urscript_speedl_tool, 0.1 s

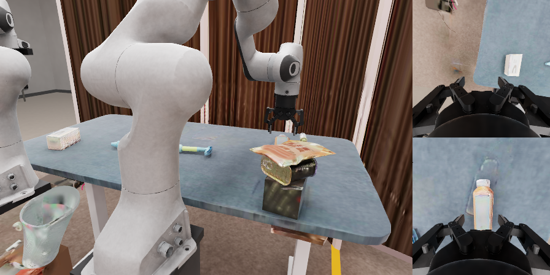R 303 316 955, 0 100 0, 96 0 -27, 84. L -792 155 1056, 0 100 -1, 98 0 -19, 85. Camera 393, 0 33 94, 100 0 0

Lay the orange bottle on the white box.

speedl(in_tool([0.020, 0.011, 0.093, 0.00, 0.00, -0.03]), a=5) # right
rq_move(1) # right
speedl(in_tool([0.000, 0.000, 0.000, 0.00, 0.00, 0.00]), a=5) # left
rq_move(0) # left
